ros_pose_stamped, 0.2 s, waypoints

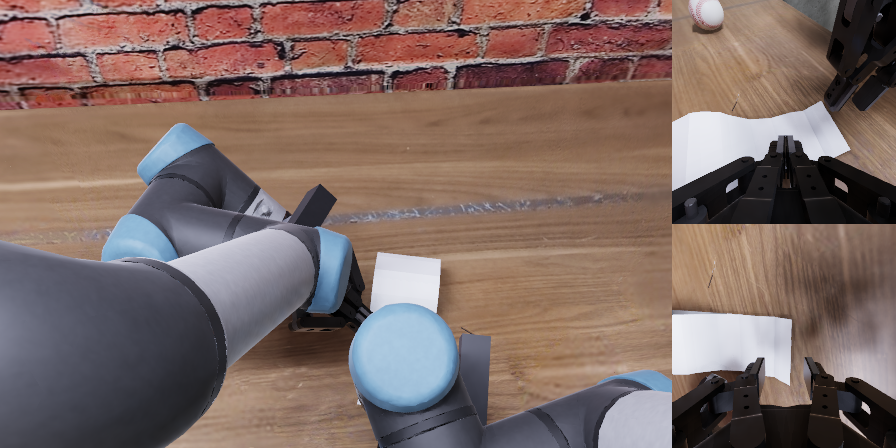R 454 -44 64, 35 -9 -93, -91 22 -36, 36. L 552 -28 60, -41 -67 -62, -85 53 -1, 1. Camera 93 60 799, 63 -8 -77, -12 -99 0
right_pose: {position: {x: 0.4544, y: -0.0443, z: 0.0643}, orientation: {x: -0.606, y: 0.774, z: -0.145, w: 0.112}}
right_gripper: {position: 0.0359}
left_pose: {position: {x: 0.5516, y: -0.0277, z: 0.0604}, orientation: {x: 0.435, y: -0.787, z: 0.216, w: 0.381}}
left_gripper: {position: 0.0011}

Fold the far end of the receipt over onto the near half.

right_pose: {position: {x: 0.4523, y: -0.0432, z: 0.0581}, orientation: {x: -0.606, y: 0.773, z: -0.151, w: 0.116}}
left_pose: {position: {x: 0.5482, y: -0.0297, z: 0.0505}, orientation: {x: 0.435, y: -0.787, z: 0.212, w: 0.383}}
left_gripper: {position: 0.0000}
